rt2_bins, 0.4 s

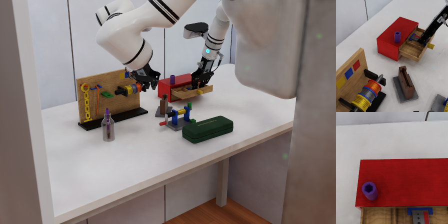R 464 -159 55, 39 -1 -92, -3 -100 0, 25. L 380 118 143, 33 -56 -76, -86 -50 0, 14. Camera -631 852 578, 72 -57 -39, -62 -78 0

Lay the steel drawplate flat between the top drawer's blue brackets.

0 124 128 137 128 127 128 117 117 140 107 115 123 86 155
